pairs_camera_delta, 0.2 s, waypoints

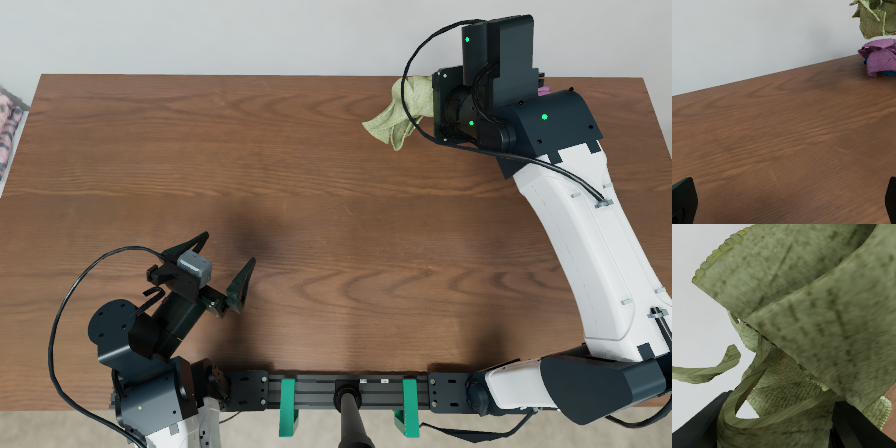R 165 -198 576, -8 -44 90, 13 89 45, 45. L -177 45 596, 47 -75 47, 88 45 -16, 92. Camera 792, 1 -34 -94

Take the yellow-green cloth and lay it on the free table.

R: position x=-38 y=+23 z=-36 rotation rx=+1.2 ry=-4.0 rz=-6.5 grip=-45 | L: position x=+24 y=-12 z=-30 rotation rx=+4.8 ry=+7.6 rz=+8.4
